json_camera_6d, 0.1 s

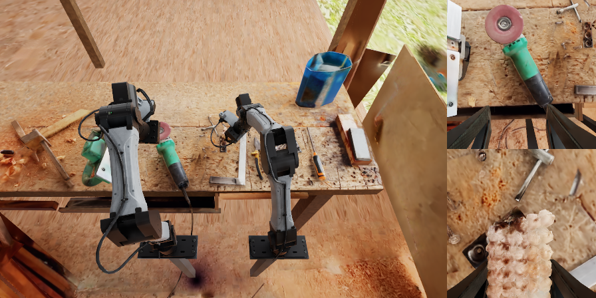R 34 -58 1079, -37 32 87, 59 -64 49, 52. L -241 -42 769, -1 12 99, 100 2 1, 51. Camera 918, 1 -56 -83
{"right": {"position": [0.034, -0.058, 1.079], "rotation": [-0.720, -0.692, -0.049, 0.586, -0.645, 0.491], "gripper": 0.052}, "left": {"position": [-0.241, -0.042, 0.769], "rotation": [0.020, -0.993, 0.117, 1.000, 0.021, 0.006], "gripper": 0.051}}

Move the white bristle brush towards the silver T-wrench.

{"right": {"position": [0.035, -0.123, 1.074], "rotation": [-0.432, -0.901, 0.044, 0.870, -0.404, 0.283], "gripper": 0.011}, "left": {"position": [-0.240, -0.042, 0.769], "rotation": [0.020, -0.993, 0.117, 1.000, 0.021, 0.005], "gripper": 0.051}}
